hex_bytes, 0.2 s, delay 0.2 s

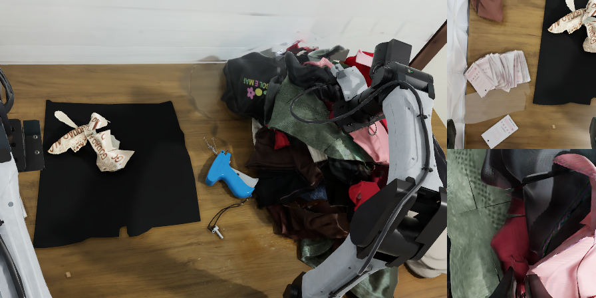R 457 630 599, 13 90 41, 88 -30 38, 9. L -185 559 341, -14 87 47, 95 -1 30, 98. Camera 872, 22 78 58, 96 -27 0

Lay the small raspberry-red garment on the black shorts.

7EC7CD7D576A79697CFFF800800800800800800000
